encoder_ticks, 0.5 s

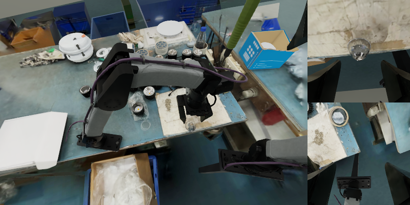R joints -12 84 111 -86 -5 -9, 275 -355 329, 51 -1 -86, -3 -100 0, 87. L joints -67 126 103 -66 -2 -79, 139 -92 59, 3 -1 -100, 21 -98 1, 71. Camera -89 0 571, 49 15 -86, 16 -98 -8
1913,3008,3309,1066,1987,1949,87,1286,3487,3223,1299,2030,1150,71

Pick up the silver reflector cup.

1913,3008,3309,1066,1987,1949,87,1281,3499,3236,1280,2047,1145,69
